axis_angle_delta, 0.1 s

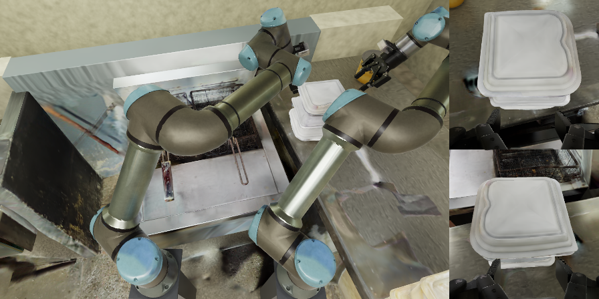R 669 -534 272, -3 53 -85, 100 5 0, 69. L 653 -267 271, 2 -42 -91, -100 -5 0, 69. Camera -150 -7 982, 57 2 -82, 1 -100 -1

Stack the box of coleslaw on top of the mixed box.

done
